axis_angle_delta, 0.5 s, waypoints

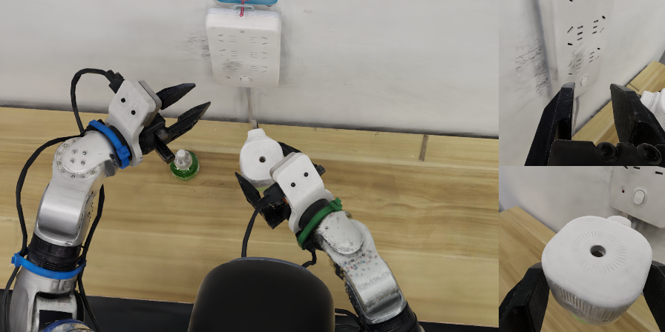R 299 32 209, 63 70 -35, 74 -67 -2, 61. L 353 123 274, 70 -66 -28, -68 -73 2, 26. Camera 15 7 1175, 28 4 -96, 14 -99 0

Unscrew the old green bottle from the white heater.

right position: -0.5 -0.5 -0.4; rotation: -0.27 0.00 0.96 2.1; gripper: 4.8
left position: -10.0 -0.4 -6.0; rotation: 0.82 0.53 -0.19 3.1; gripper: 6.8
